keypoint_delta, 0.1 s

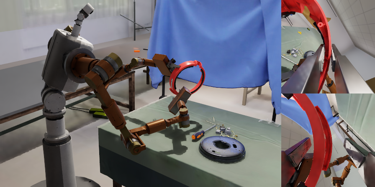R 224 706 1911, -2 4 100, -58 82 -4, 56. L 224 527 1887, 74 -5 -67, -45 -77 -45, 8. Base. Head -17 48. Camera 884, 0 34 94, 100 0 0

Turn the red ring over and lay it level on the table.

R502501495498504501504497501 L498498505503506503496494496 E501500
